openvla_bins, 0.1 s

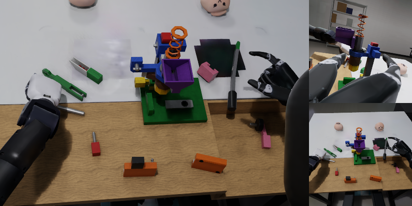R 227 -76 827, -96 -21 -20, 13 -93 35, 64, tips -3 85 171, -6 165 185, -16 93 120, -33 96 122, -55 97 120. L -289 0 947, -46 42 78, 19 -81 55, 48, tips -1 104 160, -1 175 167, 8 104 106, 27 105 107, 46 109 110. Camera 849, 13 -54 -83

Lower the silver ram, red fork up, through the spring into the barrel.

128 128 128 128 128 128 202 128 128 128 128 128 128 128 128 128 128 128 128 128 128 128 128 128 128 128 128 128 151 128 128 128 128 128 128 128 128 128 128 128 128 128 128 128
